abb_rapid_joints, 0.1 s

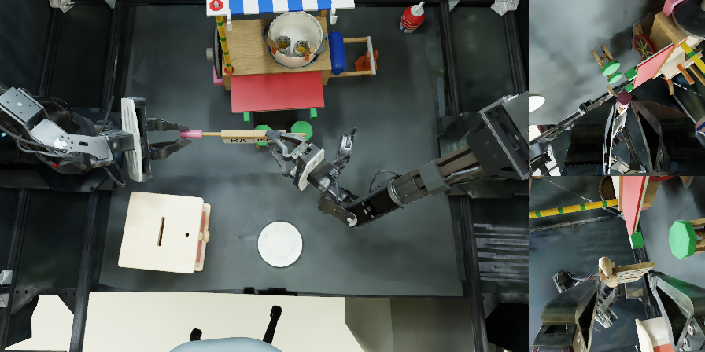R joints 24 27 27 -104 74 -119, -9 23 141, 69 72 -10, -13 0 -99, 49. L joints -37 -33 64 64 52 116, -7 192 163, 36 -70 -61, 87 1 50, 14. Camera -239 26 818, 22 1 -97, 2 -100 -1
T_ROB_R: MoveAbsJ [24.4,26.8,27.2,-103.8,73.7,-119.0], vmax, fine, tool0;
T_ROB_R: g_MoveTo 49.0;
T_ROB_L: MoveAbsJ [-37.0,-32.8,63.6,64.1,52.4,116.4], vmax, fine, tool0;
T_ROB_L: g_MoveTo 13.6;

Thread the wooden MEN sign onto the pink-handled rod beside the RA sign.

T_ROB_R: MoveAbsJ [24.4,26.8,27.2,-103.8,73.6,-119.0], vmax, fine, tool0;
T_ROB_R: g_MoveTo 59.6;
T_ROB_L: g_MoveTo 0.0;
